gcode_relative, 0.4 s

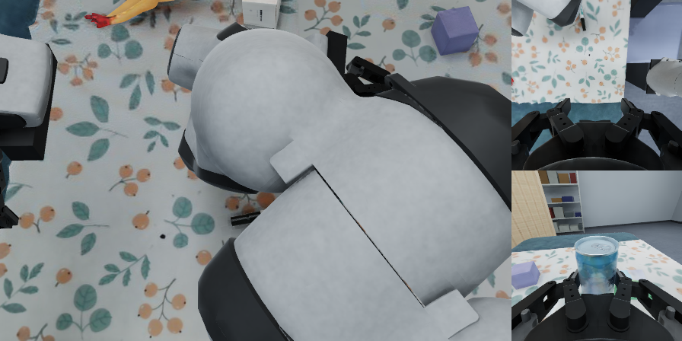R 489 -193 96, -12 -94 -33, -99 13 -2, 53. L 322 255 295, -1 -1 -100, -100 0 1, 85. Camera 82 17 860, 40 0 -92, -1 -100 0

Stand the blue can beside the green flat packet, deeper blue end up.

T1 G91 G1 X-0.4 Y0.3 Z0.0 A0.3 B0.2 C0.1 S52.5
